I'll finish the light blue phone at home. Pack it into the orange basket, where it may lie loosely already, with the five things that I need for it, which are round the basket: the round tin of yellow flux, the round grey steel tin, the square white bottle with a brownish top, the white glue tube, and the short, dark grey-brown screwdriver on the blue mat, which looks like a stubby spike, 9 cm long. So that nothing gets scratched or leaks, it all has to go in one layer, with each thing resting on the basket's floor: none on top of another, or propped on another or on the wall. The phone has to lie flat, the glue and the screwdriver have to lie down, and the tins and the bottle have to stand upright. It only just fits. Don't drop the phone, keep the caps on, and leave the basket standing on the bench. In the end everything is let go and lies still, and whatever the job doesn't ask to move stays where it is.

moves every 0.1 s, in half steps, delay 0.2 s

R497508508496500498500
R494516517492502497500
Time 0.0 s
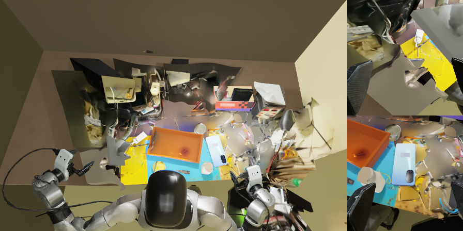C566 R571731290474558577596505529082e565724223 L415713299546558568584497446082e418702234

R490522523487502495500
R486524522487502495500
R488524521485502496500
R488522519487502495500e518490520
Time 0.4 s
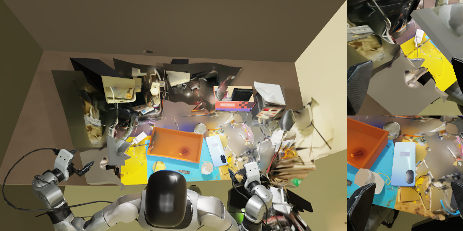C566 R571733292475561575596505528082e566724225 L415713299546558568584497446082e418702234

R490522519487502493500e518488520
R484524520488500497500
R486526522488502497500
R486526522485502496500
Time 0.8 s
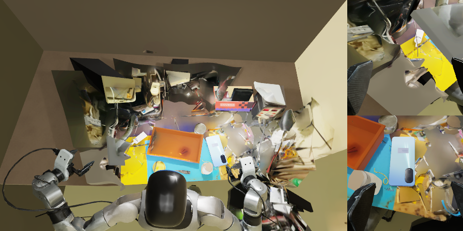C566 R569737297479568571597504525082e570723230 L415713299546558568584497446082e418702234

R488526519485502496500
R490524515485500496500e515490531
R490526515485500496500
R488524519487500495500
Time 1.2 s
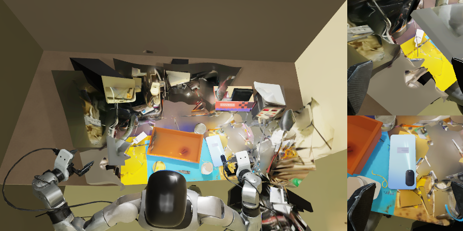C566 R567741301482573566597503524082e572724238 L415713299546558568584497446082e418702234

R484522524488500497500
R484524522486502497500
R486522522486502497500
R486522518488500499500
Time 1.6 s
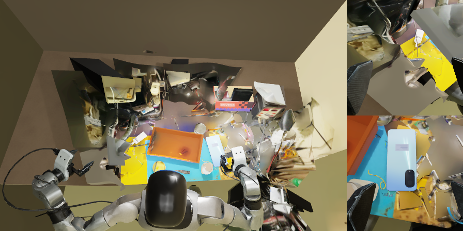C566 R566745305485578561597501522082e574722242 L415713299546558568584497446082e418702234

R486522518486500497500
R488522519483500496500
R486522520479498496500
R488524515480498498500e512464537
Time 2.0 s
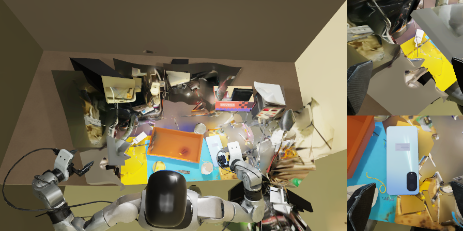C566 R564748308487582556598501521082e575721248 L415713299546558568584497446082e418702234

R488526515480498498500e510460535
R488522521482500498500
R482522524482500500500
R488522519480500498500
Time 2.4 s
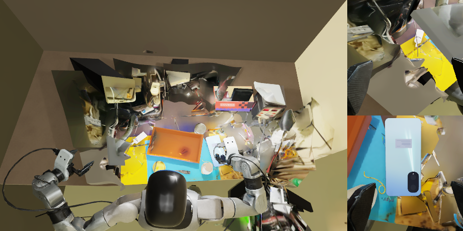C566 R563752311489588545598500522082e577715255 L415713299546558568584497446082e418702234

R490526515477500496500e493478549
R490524517479500496500e491476549
R492526517479502496500
R488524519482502498500
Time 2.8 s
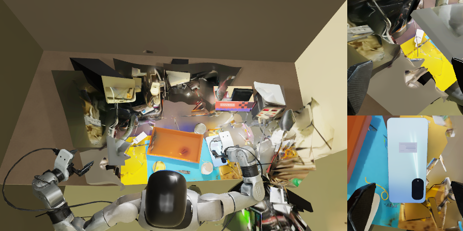C566 R560757316491594534597501522082e576713265 L415713299546558568584497446082e418702234

R491512513488500499500
R503514506494500497500e497484512
R505514508e504484502
R501512514
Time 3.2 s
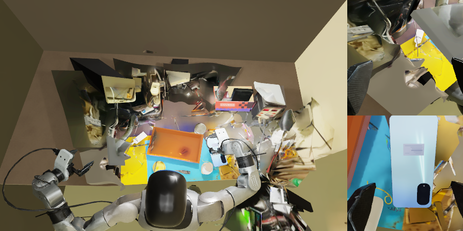C566 R558761318492597524598503522082e573712272 L415713299546558568584497446082e418702234

R496512515
R498508516506500499500
R497508514
R499504514
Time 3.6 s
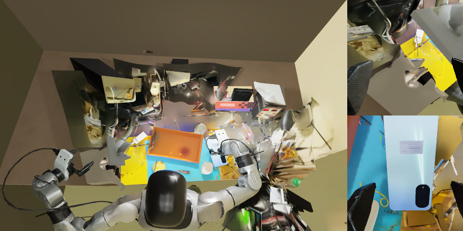C566 R558765318493597522598502522082e573711272 L415713299546558568584497446082e418702234

R499502514e502490502
R499502512e502488502
R497502512
R495500513506500503500
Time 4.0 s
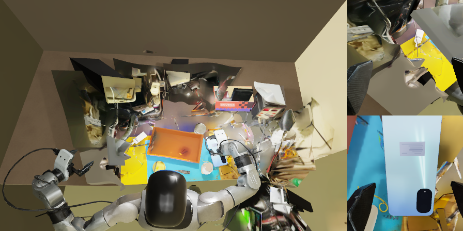C566 R558767318493597522598502521082e573712273 L415713299546558568584497446082e418702234

R497498514506500501500
R499500514
R499500514
R497500514
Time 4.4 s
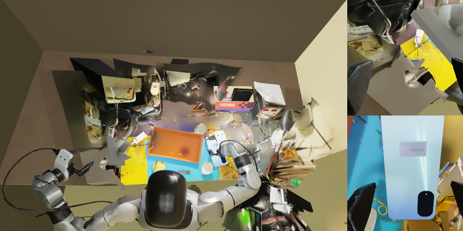C566 R558770318493597523598502521082e573712273 L415713299546558568584497446082e418702234

R497502514
R499502514
R499502514
R499500514
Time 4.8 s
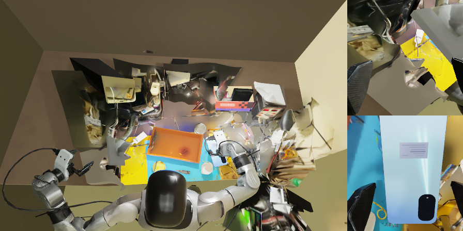C566 R558771318493597523598502521082e573712273 L415713299546558568584497446082e418702234

R499496512
R499492512
R497490512
R499490512
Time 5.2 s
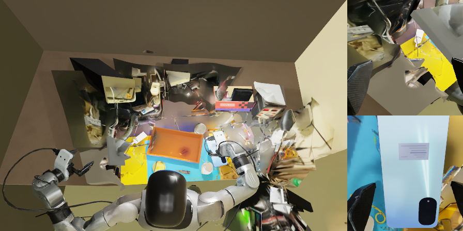C566 R558773319493597523598502521082e573713273 L415713299546558568584497446082e418702234

R499490514
R499490512
R499492510
R498496504
R500496504
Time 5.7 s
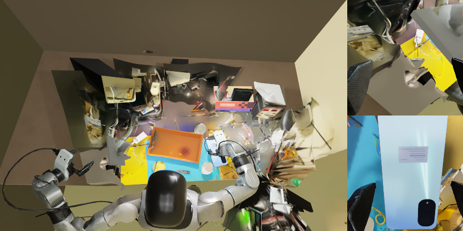C566 R558772320493597524598502521082e572713273 L415713299546558568584497446082e418702234

hold
hold
hold
hold
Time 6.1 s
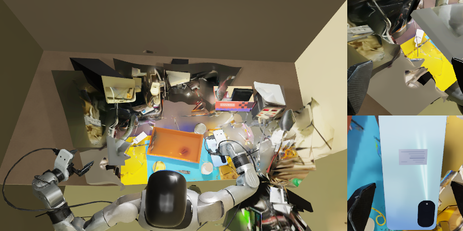C566 R558772320493597525598502521082e572713273 L415713299546558568584497446082e418702234

R500508498
R500516496500502500500
R500524496
R498528496
R500524498
R502520496
R502514496
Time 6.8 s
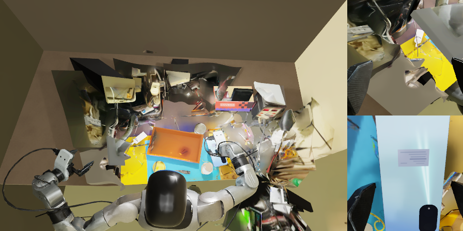C566 R558775320493596526598502521082e572714273 L415713299546558568584497446082e418702234

R500510496
R498508496498500500477
R498506496498500500477
R498506496498500500487
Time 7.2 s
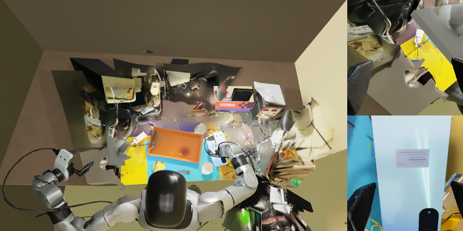C566 R558776320493596526598502520078e572715273 L415713299546558568584497446082e418702234

R498506496498500500487
R498506496498500500487
R498482498
R498460500
R499422506498492500490
R496394519502486502490
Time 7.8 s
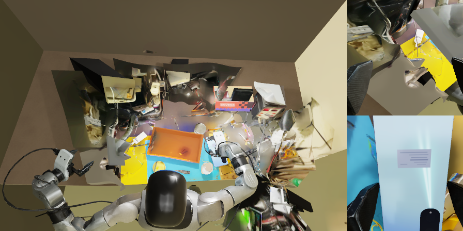C566 R558775320494597525598501520074e572714273 L415713299546558568584497446082e418702234

R488406521500472502490
R480434518496462504490
R479472514498466500490
R483494508498476496490
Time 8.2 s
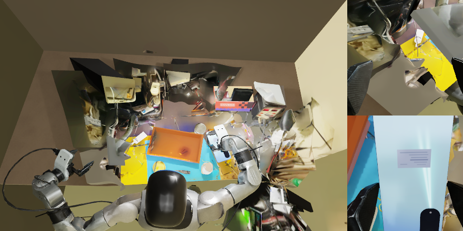C566 R558761323491596525596501528074e573707276 L415713299546558568584497446082e418702234

R472504505500482498490
R465500512502480500490e490486517
R467498514502482500490e490484517
R473500511500486500490
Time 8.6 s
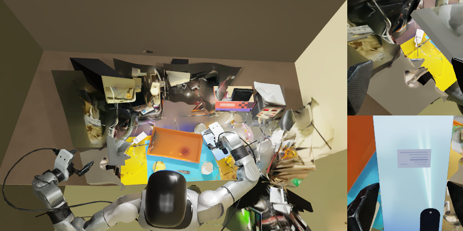C566 R553758325487597521589502545074e571704280 L415713299546558568584497446082e418702234

R472504503498488502490
R468500505500488502490
R465496510502486502490
R465496510504484500490
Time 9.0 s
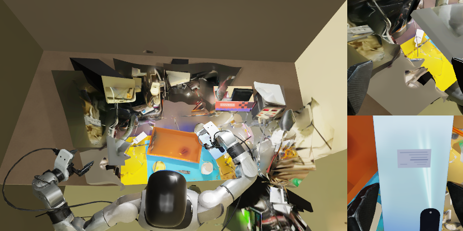C566 R548759326485597519585502553074e569703282 L415713299546558568584497446082e418702234

R467496508504484500490
R465496508504484500490
R471494509504488500490
R471496509502488500490e488486515
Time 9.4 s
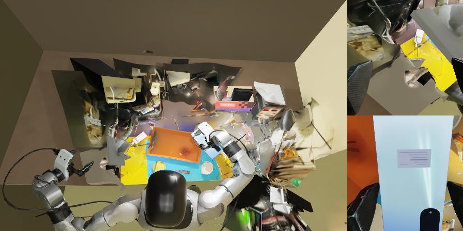C566 R543759326483597518581503559074e567703284 L415713299546558568584497446082e418702234

R471496507502488500490e486484516
R462498506500486502490
R460500500500486502490
R462496504500486502490
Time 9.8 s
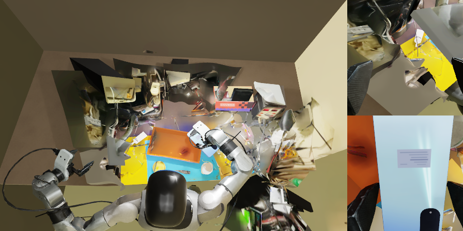C566 R537759327483597518575501566074e565702287 L415713299546558568584497446082e418702234

R462494506502486502490
R469494507502488502490
R473494507504488500490
R471492507504488500490
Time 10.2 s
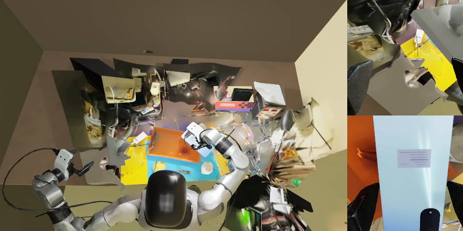C566 R531760327480597515569503572074e562702289 L415713299546558568584497446082e418702234

R464492506504484500490
R462492506502484500490
R464494506502484500490
R462494506502486502490
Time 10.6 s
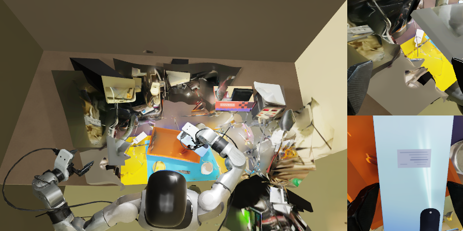C566 R526760327479597514564502577074e559702291 L415713299546558568584497446082e418702234

R475494507504490500490
R473492507504488502490
R469492507504486500490
R464492506504484500490
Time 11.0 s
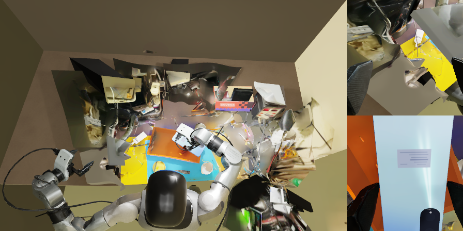C566 R521760327478597512557503582074e556702293 L415713299546558568584497446082e418702234

R464494506504486502490
R464494506502486502490
R465492508502484502490e475486513
R473492507504488500490
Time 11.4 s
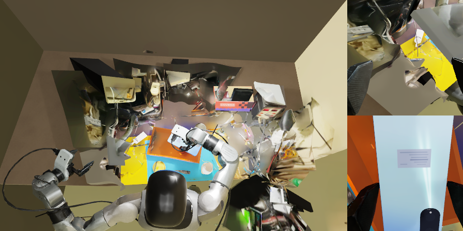C566 R515760326477597510550503587074e553702295 L415713299546558568584497446082e418702234

R477494506504488500490
R470496501502488500490
R462494504502484502490
R462494506504482502490
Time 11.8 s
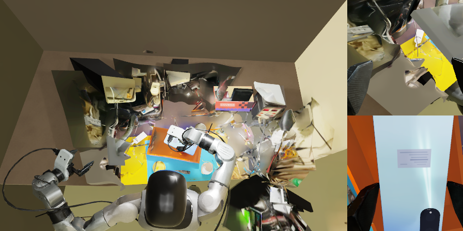C566 R511760326477597509544503590074e550701297 L415713299546558568584497446082e418702234

R465492508504482502490
R475492507504486500490
R474498505504484500490
R474504505504480500490
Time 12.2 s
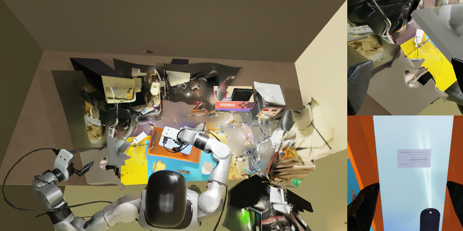C566 R505760326475597506534503594074e546701298 L415713299546558568584497446082e418702234

R468506503502476502490
R473502507504480502490
R485506508504490500490
R491510507504496500490
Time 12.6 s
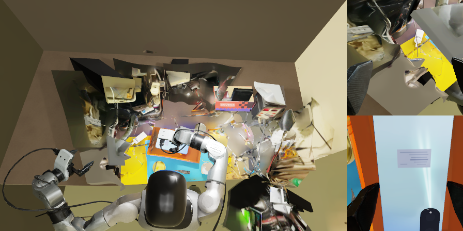C566 R501761325475597503524504597074e542701299 L415713299546558568584497446082e418702234

R495514507
R497516508
R497514508
R497510508
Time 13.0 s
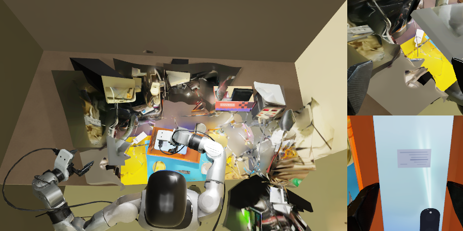C566 R499764325474597501519504598074e540702299 L415713299546558568584497446082e418702234

R497508506
R495508507
R497508506
R497508506
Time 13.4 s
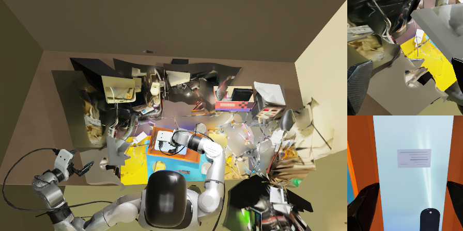C566 R499767325474597501520504598074e540704299 L415713299546558568584497446082e418702234

R497506506
R497506508
R497506506
R497508506
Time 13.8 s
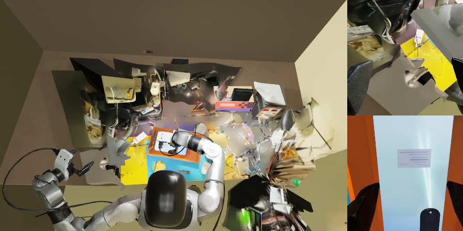C566 R499769325474597501520504598074e540705299 L415713299546558568584497446082e418702234

R495508507
R495508507
R497506506
R497504506
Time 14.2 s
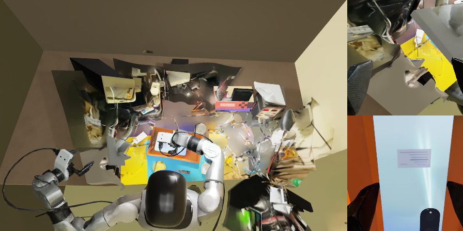C566 R498771325474597501520504598074e539706299 L415713299546558568584497446082e418702234

R497502506
R497500506
R497498506
R497496506
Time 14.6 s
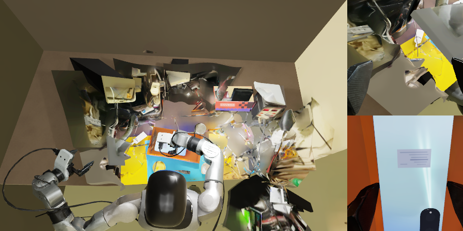C566 R498772325474597502520504598074e539707299 L415713299546558568584497446082e418702234

R496496504
R498496504
R498496504
R498496504
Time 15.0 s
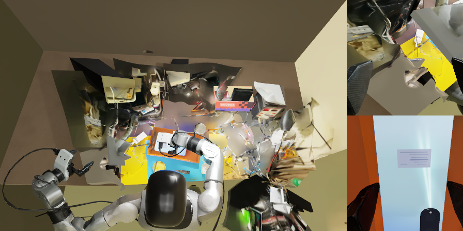C566 R498772325474597502520503598074e539707299 L415713299546558568584497446082e418702234

hold
hold
hold
hold
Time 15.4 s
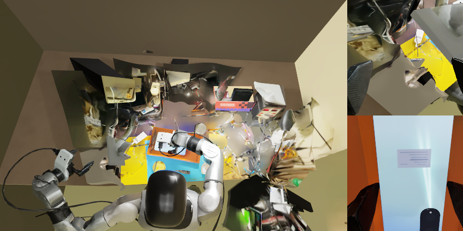C566 R498772325474597503519502598074e538707299 L415713299546558568584497446082e418702234

R493506495
R489512491
R489516491
R495516492
R496512496
R496510498
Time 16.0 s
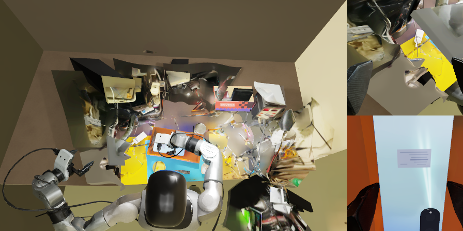C566 R496773324474597503518502598074e537708299 L415713299546558568584497446082e418702234

R496510498
R500510500
R500508498
R500506496
